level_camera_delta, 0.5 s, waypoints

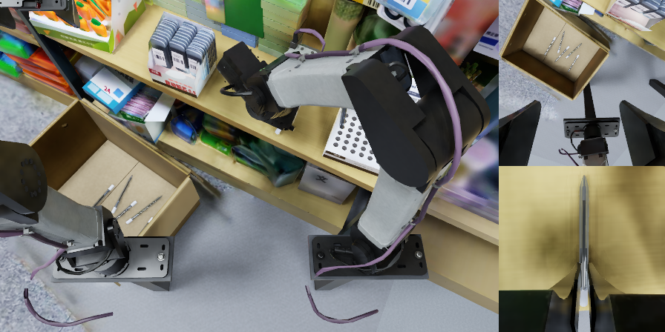R 86 689 410, 37 76 53, 86 -8 -50, 7. L -281 399 391, 2 89 46, 100 -2 0, 87. Camera 1154, 1 92 39, 100 -1 0

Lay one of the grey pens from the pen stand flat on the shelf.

R495495505500500500493 L500500500
